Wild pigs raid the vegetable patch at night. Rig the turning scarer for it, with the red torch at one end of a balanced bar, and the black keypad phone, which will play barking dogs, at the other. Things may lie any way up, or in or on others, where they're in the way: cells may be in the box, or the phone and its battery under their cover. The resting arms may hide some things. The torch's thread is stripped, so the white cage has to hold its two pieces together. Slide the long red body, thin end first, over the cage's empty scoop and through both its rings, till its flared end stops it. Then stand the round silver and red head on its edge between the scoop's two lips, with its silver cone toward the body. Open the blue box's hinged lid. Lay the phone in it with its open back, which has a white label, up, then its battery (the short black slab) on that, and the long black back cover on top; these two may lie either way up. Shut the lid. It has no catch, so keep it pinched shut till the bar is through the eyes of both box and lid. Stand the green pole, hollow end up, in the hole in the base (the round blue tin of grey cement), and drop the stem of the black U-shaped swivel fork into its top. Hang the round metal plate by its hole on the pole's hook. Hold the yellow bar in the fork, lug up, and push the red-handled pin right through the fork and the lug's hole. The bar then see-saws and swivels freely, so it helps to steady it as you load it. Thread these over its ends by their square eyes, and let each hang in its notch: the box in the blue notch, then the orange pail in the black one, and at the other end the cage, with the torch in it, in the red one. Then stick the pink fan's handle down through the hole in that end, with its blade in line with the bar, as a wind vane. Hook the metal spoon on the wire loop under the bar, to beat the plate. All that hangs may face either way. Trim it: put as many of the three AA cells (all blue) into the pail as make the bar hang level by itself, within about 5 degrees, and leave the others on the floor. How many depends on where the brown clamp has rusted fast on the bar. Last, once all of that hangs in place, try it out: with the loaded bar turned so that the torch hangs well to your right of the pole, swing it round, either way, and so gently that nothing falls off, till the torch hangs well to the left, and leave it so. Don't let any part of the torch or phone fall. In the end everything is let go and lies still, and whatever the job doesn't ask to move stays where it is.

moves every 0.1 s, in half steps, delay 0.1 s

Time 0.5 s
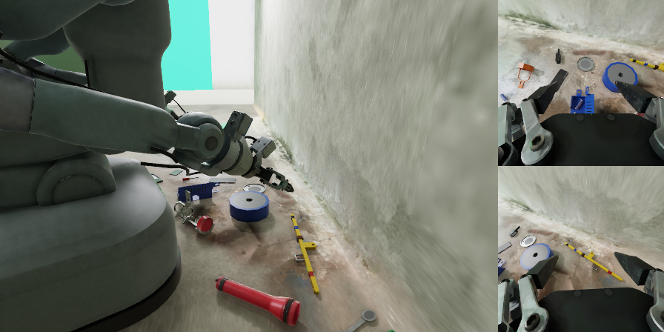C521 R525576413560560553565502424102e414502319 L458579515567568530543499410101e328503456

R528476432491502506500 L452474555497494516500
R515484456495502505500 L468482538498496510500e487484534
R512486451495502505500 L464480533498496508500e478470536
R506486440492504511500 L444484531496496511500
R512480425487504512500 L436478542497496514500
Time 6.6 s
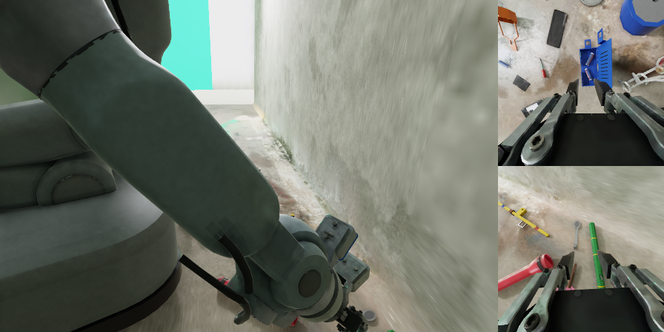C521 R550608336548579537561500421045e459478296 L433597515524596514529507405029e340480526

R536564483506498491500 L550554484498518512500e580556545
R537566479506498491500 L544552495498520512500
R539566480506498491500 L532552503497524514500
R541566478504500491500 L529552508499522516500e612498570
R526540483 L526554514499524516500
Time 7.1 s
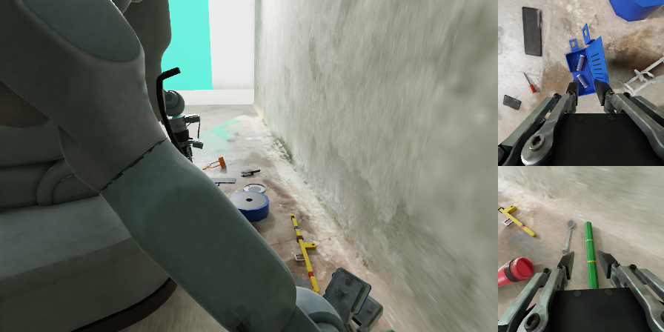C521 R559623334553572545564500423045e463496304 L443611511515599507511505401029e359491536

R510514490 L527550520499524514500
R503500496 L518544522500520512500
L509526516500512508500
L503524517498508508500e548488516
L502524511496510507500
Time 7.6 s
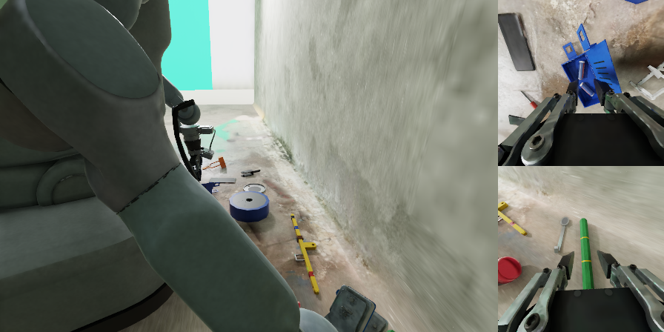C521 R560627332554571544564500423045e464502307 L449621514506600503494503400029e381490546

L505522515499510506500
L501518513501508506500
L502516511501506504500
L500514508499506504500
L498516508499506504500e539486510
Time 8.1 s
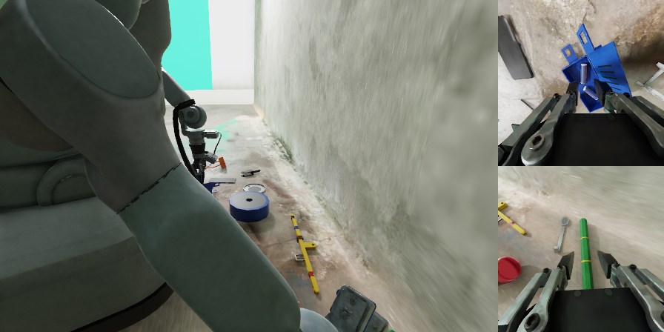C521 R560627332554572544564499423045e464502307 L451625516503600501487501401029e389489548

L500514508499506504500e545484509
L498510508499506504500
L496506507
L495504503
L496502499
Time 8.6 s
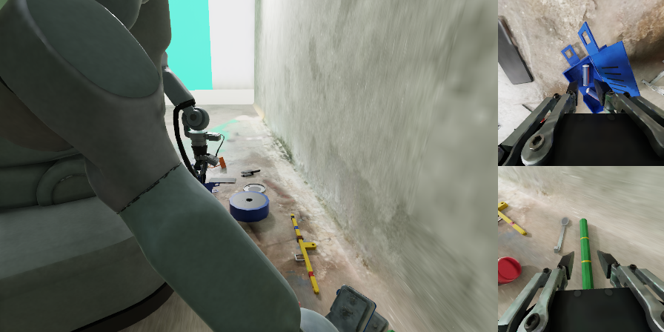C521 R560627332554571544564499423045e465502307 L451627517500600500483500402029e396487550

L496502499
L496502499
L496502501
L496500499
L496500499
L496500499
L496500499
L496500499
L496502499
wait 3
R505506503
R509514506
R507518506502498502500
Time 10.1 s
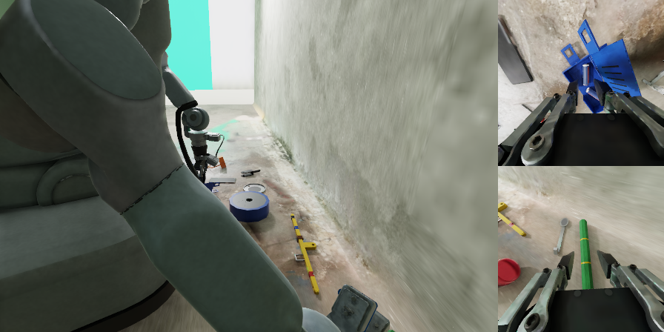C521 R562627333554571544564499423045e465503308 L451628517500600500482500402029e397487550

R503520505
R508518502
R505520503
R505518503
R505518503
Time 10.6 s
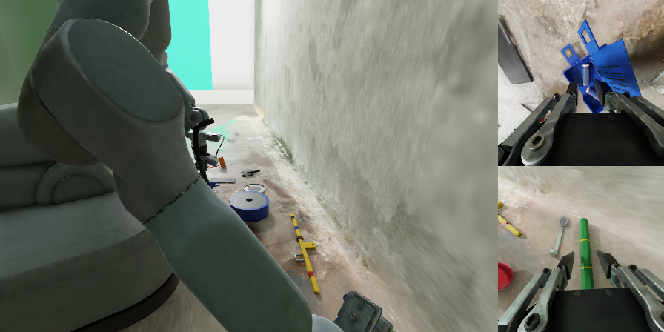C521 R564631335553571545564501423045e468507312 L451628517500600500482500402029e397487550

R504516503
R502516502
R502518502
R502516502
R502514502
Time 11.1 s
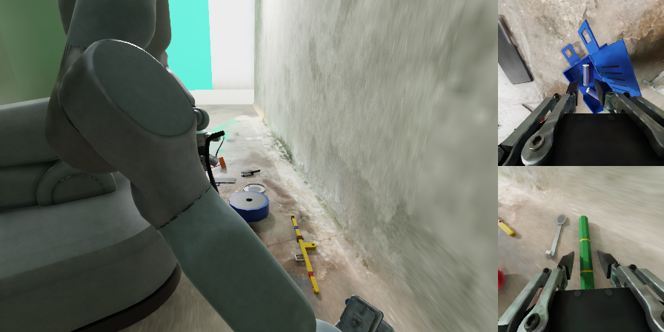C521 R565634336553571545564501423045e470510315 L451628517500600500482500402029e397487550

R498508500502500500460
R496504499502500500460
R497504495500500502466
R498502498500500502479
R498502498500500500479
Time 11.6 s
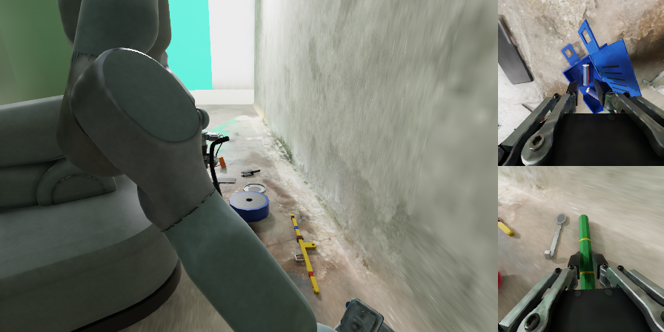C521 R566636336553571546565501424022e471512316 L451628517500600500482500402029e397487550

R498504498500500500479
R496504497
R496502499
R496502499
R496502499
R496502499
R496504499
R496504499
R496502499
R496502499
R496502499
R496502499
R496502499
R496502497
R498502498
hold
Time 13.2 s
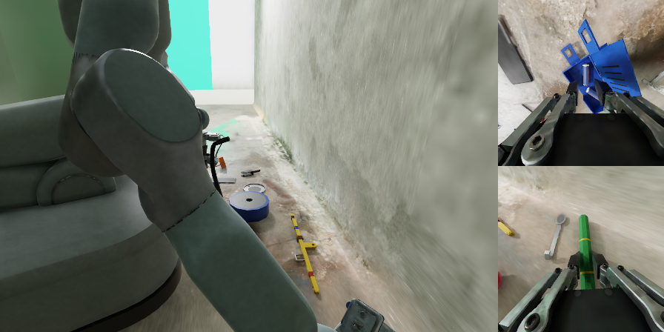C521 R566636336553571546565501424022e471511316 L451628517500600500482500402029e397487550

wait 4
R498474502
R497446505496498499490
R499424536492486490490
R497418571487478485490
R489428590485472483490
R488432596483470482490
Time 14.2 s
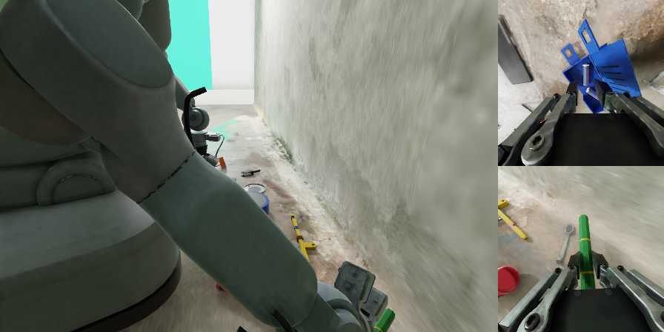C521 R565623342554572544571490430022e467499306 L451628517500600500482500402029e397487550

R489436594483470482490
R489436594483470482490
R488446585485474483490
R485454581487474485490
R488468559490482490490
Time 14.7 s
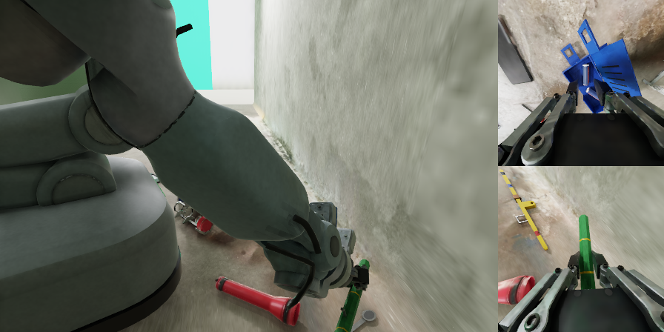C521 R563609361554571544582467453022e469487300 L451628517500600500482500402029e397487550

R486472558488482489490
R480472565484476487490
R484476556492482490490
R484480556490482490490
R481480563482476486490
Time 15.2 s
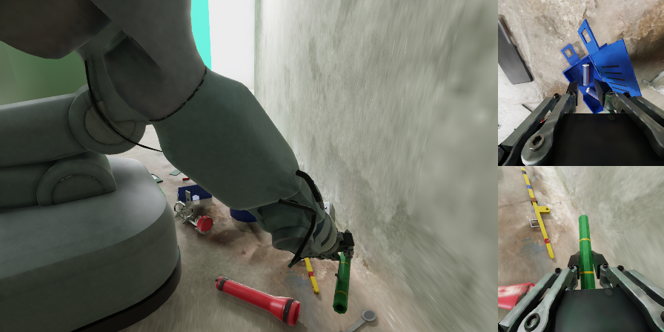C521 R560603373554571544584453472022e473483299 L451628517500600500482500402029e397487550

R486478556492484490490
R486482556492484490490
R481486563485476485490
R475480581483472482490
R475482579483472482490
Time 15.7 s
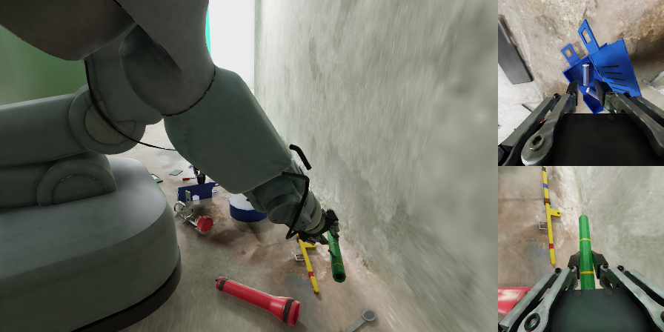C521 R556599387555571544580440496022e476484300 L451628517500600500482500402029e397487550

R475484581483472484490
R473486578483472484490
R471484580483472484490
R472486576483472484490
R471488578483472484490
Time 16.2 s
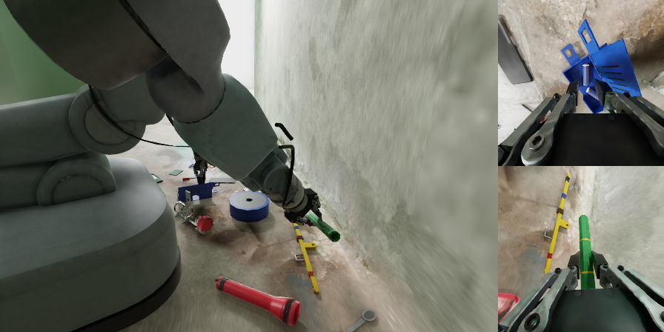C521 R551597402555571544568431525022e480489303 L451628517500600500482500402029e397487550

R472490576483474484490
R468490575483474484490e505542526
R468492573483472484490e504544527
R468494573483472484490
R469494571481474484490
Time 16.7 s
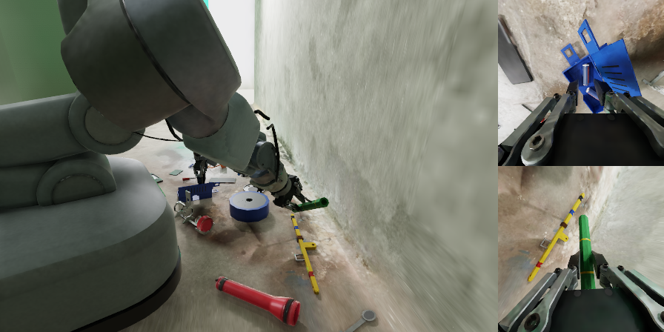C521 R544595421555570545545430555022e483499311 L451628517500600500482500402029e397487550

R466494573481474484490
R464494572483472484490e499548536
R465498570483472484490e490550539
R466500566482474486490
R466500566481472484490
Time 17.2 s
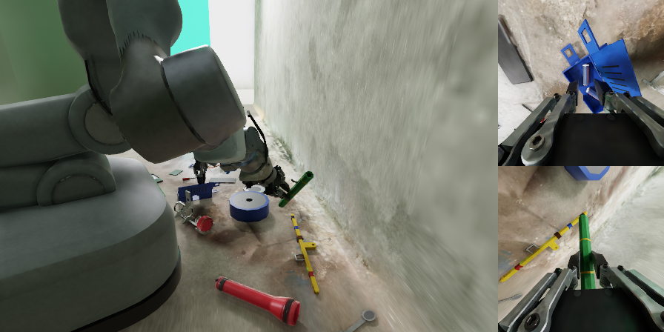C521 R536595438555570545518437576022e485510320 L451628517500600500482500402029e397487550

R466500566481472484490
R462502566481472486490e498542549
R464500564481472484490e498540551
R463500562481474484490
R463500562479474483490
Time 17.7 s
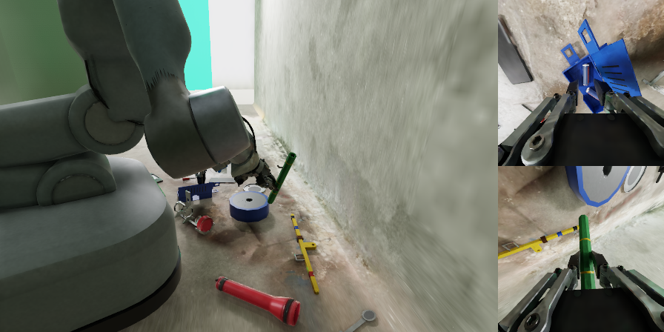C521 R528595453555570546491450586022e486519331 L451628517500600500482500402029e397487550

R458498563481472484490
R459498561481472484490
R458500557479472483490
R455498558479472483490
R456496556479472483490
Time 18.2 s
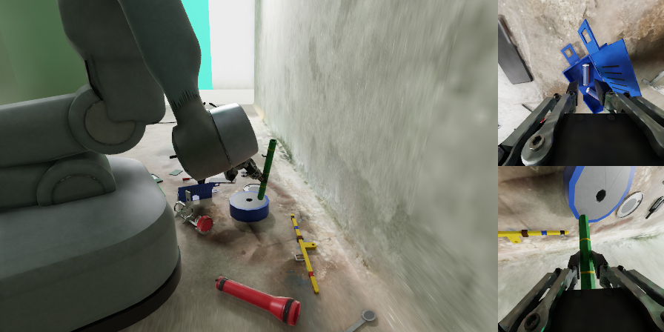C521 R517595469555570546461473588022e490526347 L451628517500600500482500402029e397487550

R458496553481474486490
R473496533488484491490
R478498526491486492490
R478498526490486490490
R476498528489486492490e488512528
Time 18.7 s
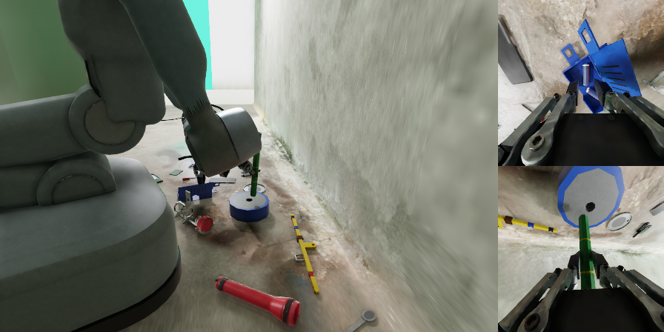C521 R509595479555570546444490582022e491530358 L451628517500600500482500402029e397487550

R481498523491488494490e488510520
R487500512495494497490
R492506509496496497490
R492510507
R494512507498496498490
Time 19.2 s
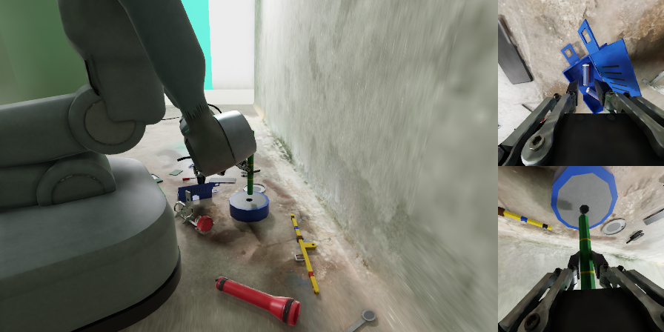C521 R505595483555570546438497578022e489532363 L451628517500600500482500402029e397487550

R494512507498494498490
R494512507
R497508504498498498490e487506503
R497502504e487506501
R496502499
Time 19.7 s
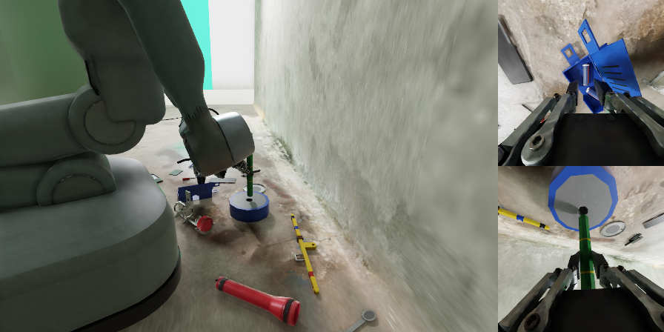C521 R505597485555569547436499577022e489533364 L451628517500600500482500402029e397487550

hold
hold
R498506498500498502490
R498512498499498504490
R501514496
R502512498
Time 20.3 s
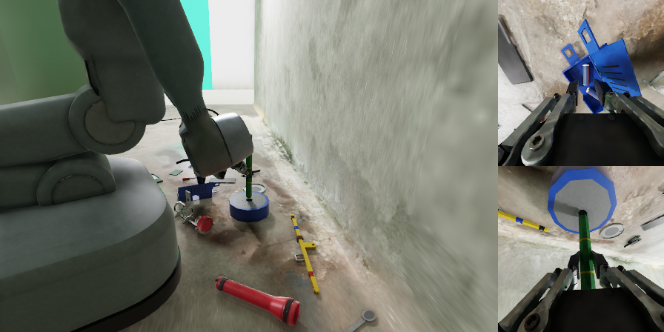C521 R504599485554570547435499576022e488533364 L451628517500600500482500402029e397487550

R500514498
R500514498
R498514500
R498514500
R496514499
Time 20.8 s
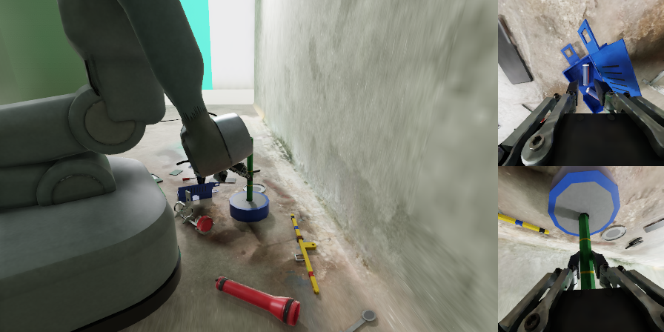C521 R505602485554570547435499576022e488533364 L451628517500600500482500402029e397487550

R496514499
R498516500
R498514500
R498514500
R498516500
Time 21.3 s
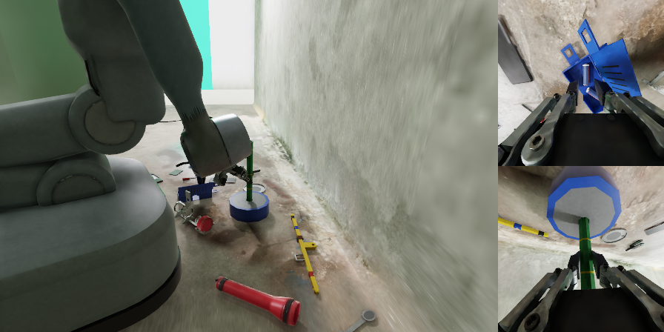C521 R504605485553571547435499576022e487533364 L451628517500600500482500402029e397487550

R498514500
R498514500
R498514500
R498514500
R498514500
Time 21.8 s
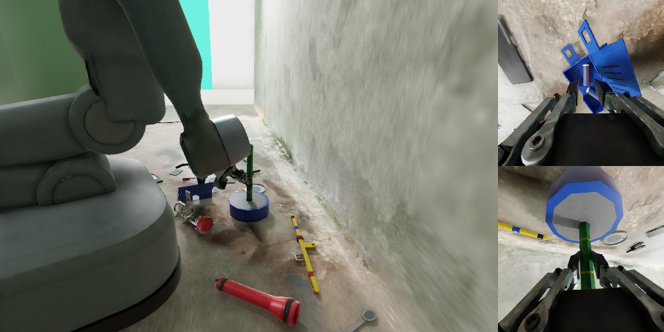C521 R504609485553570547435499576022e487534365 L451628517500600500482500402029e397487550

R498514500
R498514500
R498514500
R498514500
R498512500
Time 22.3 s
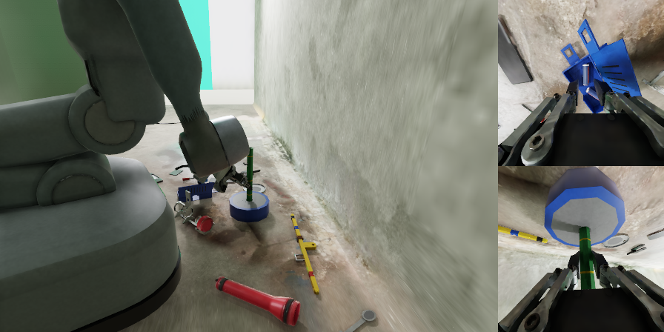C521 R504612485553571547435499576022e486534365 L451628517500600500482500402029e397487550

R498510500
R498508500
R498508500
R498506500
hold
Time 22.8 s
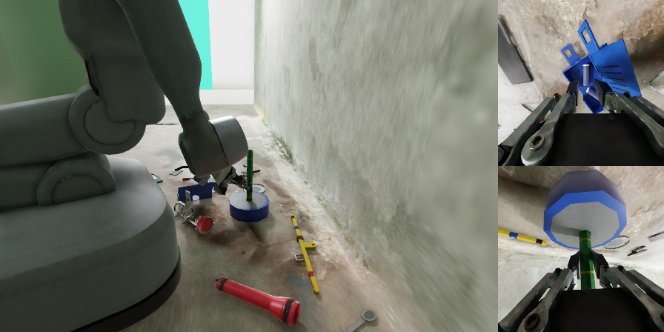C521 R504614485553571547435499576022e486534366 L451628517500600500482500402029e397487550

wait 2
L500508500
L500516500500498500500
L496520499
L494520499500496500500e532494503
L496520499e538490504
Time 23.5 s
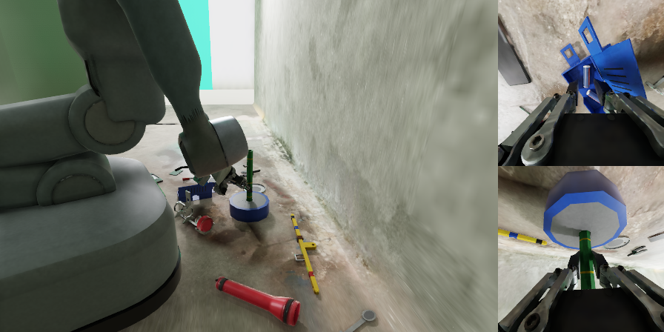C521 R504614485554570547435499576022e486534366 L451630517500600500483500401029e398488549

L498518508
L501510506
L500510500
L498514498498498500500e530492502
L496516499e535490501
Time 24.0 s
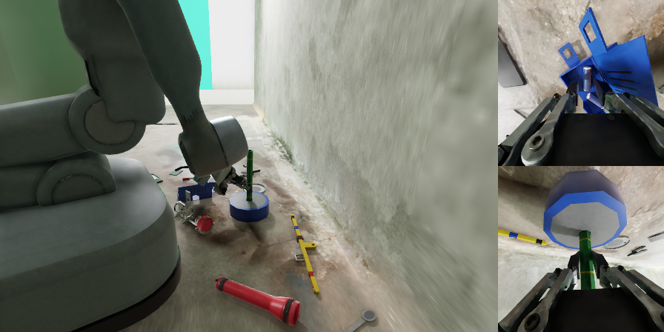C521 R504614485554570547435499576022e486534366 L451634517501600500485500401029e403488549

L498512508
L501512506
L500508500500500500471
L496504499500500500471e512498500
L496502499500500500482e512496500
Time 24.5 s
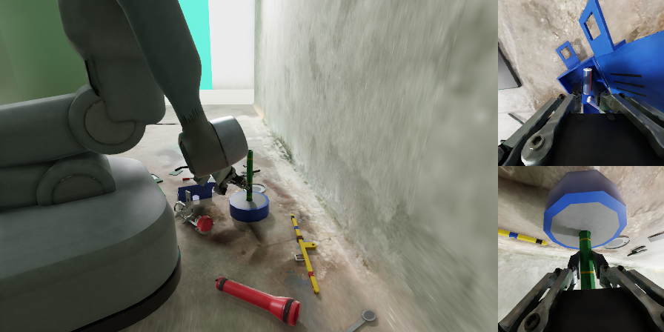C521 R504614485554570547435499576022e486534366 L451637517501600500486500401015e408487549

L496502499500500502488
L496500499500500502488
L498500500500500500488
L496502499
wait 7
R498502500498500500520 L496476499
R498502500498500500520 L496450499
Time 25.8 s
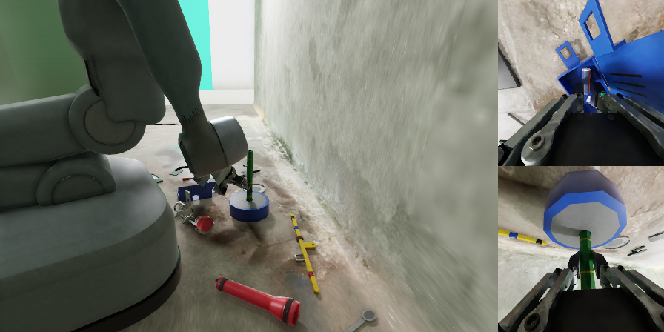C521 R504614485554570547435499576023e486534366 L451637517501600500486500401012e409486549

R484482487500500500517 L486444518
R469460473500500500506 L477454534e474446519
R469468471502502509534 L459476551e474454515
R479484475505504513533 L458490555
R495494474506508511524 L456498554
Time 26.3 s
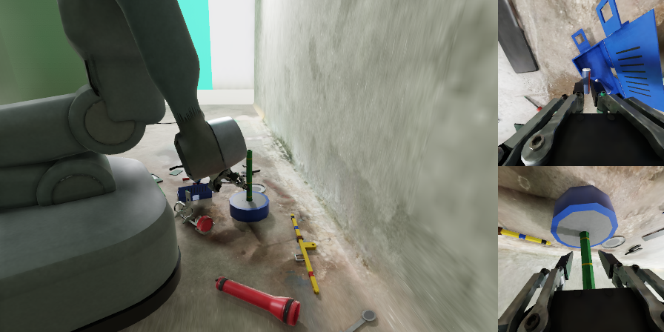C521 R500610480552572546436497577058e485533361 L445627525501600499485499401012e402476553

R494500480505510517508 L459508557
R491506484506512522500 L459516557
R497504487506512520500 L460518555
R491508484508516522500 L467538542
R490506481509518526500 L473558531
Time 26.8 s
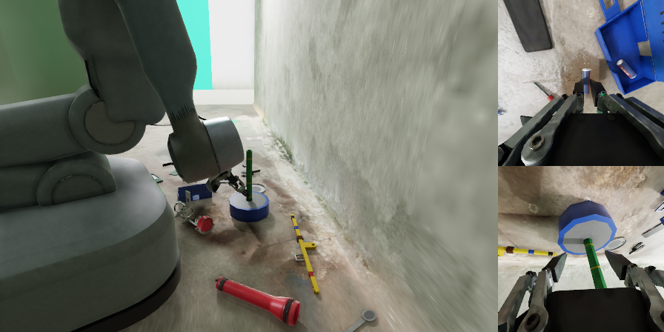C521 R498611475544578545446483582073e484532355 L436631537501600499486500401012e397474554

R493504486505512517500 L480546518
R495502487505514517500 L487518512
R483506482506518528500 L498502502
R484506478506522530500 L498500498
R488504479504522529500
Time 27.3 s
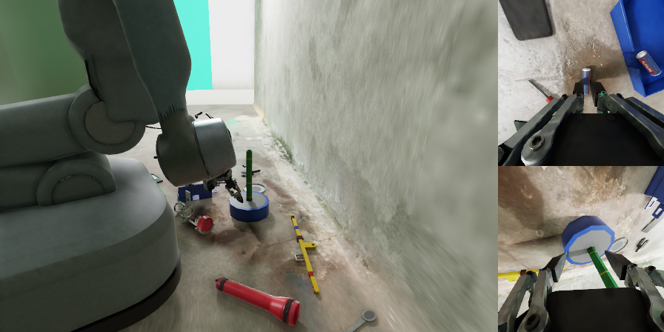C521 R495613470533584543464469588073e481532350 L433637541501600500486500401012e399478553

R483504482504522529500
R486504479504524527500
R482506478502524529500
R482506478500522529500
R486504481501524527500 Le510498500
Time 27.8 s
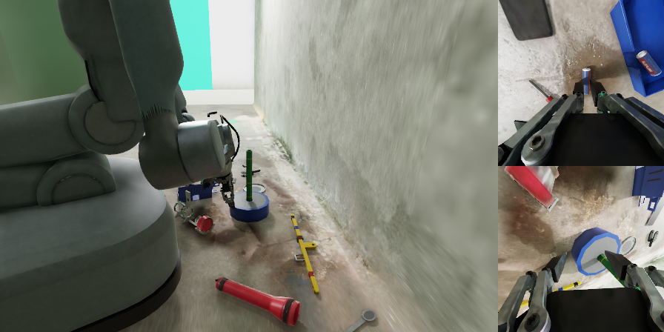C521 R490616465517590540493461592073e476531346 L433637541501600500486500401012e399478553

R484504480500524529500 Le510498500
R480504477498524528500
R482504478498524528500 L506498501
R476504479496524528500 L506498501
R478506477494524527500 L504500501
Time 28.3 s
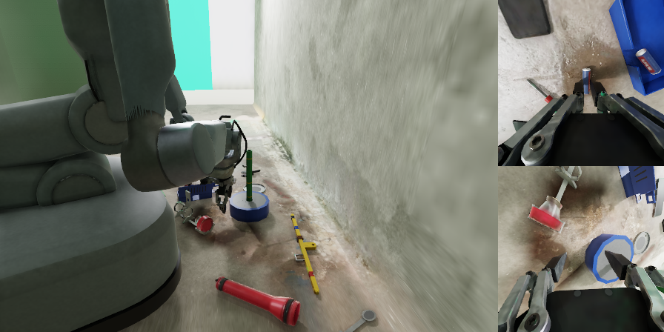C521 R485617460503593537520463591073e472531344 L432638540501600499486500401013e400477553

R474506476494524527500
R477508473494526527500
R473508474492526527500
R473508472490524527500
R472504476493522525500
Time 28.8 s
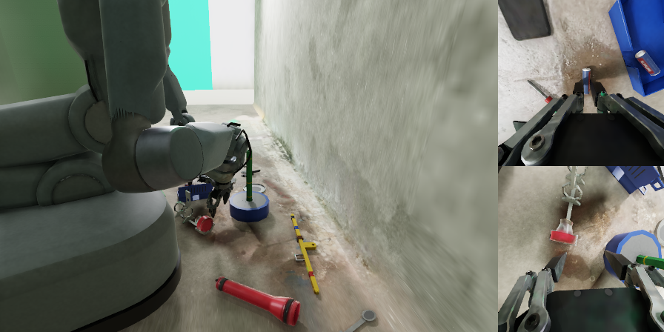C521 R477619453485593533550479584073e466532342 L432638540501600499486500401013e400477553

R480504477494518519500
R481504482495514515500
R489502492496508509500
R491502492496508507500
R491500492496508509500
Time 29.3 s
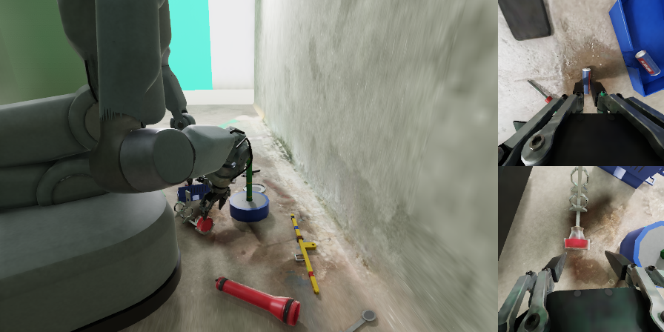C521 R472621449476592530563491577073e462532342 L432638540501600499486500401013e400477553

R490502490496508509500
R489502492496508509500
R488502489496510509500e506496493
R491500492498508508500e510496492
R495500493
